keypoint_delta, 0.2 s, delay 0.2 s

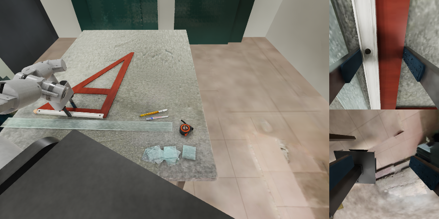R 564 509 114, -1 100 4, 89 2 -46, 94. L -586 749 646, 0 100 0, 10 0 100, 61. Base. Head 29 48. Camera 764, 0 75 66, 100 0 0

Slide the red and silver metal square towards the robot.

R500499500 L500497500496500460504500541 B500500500
